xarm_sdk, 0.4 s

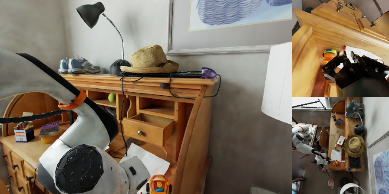R 511 -390 40, 54 22 -81, -42 90 -4, 25. Camera 238 -663 464, 77 61 -20, 62 -79 0
arm.set_servo_cartesian([511.1, -389.9, 39.9, -177.4, 35.8, -153.4])
arm.set_gripper_position(242)

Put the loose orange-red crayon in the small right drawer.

arm.set_servo_cartesian([522.6, -399.3, 35.7, -175.1, 35.7, -151.3])
arm.set_gripper_position(243)
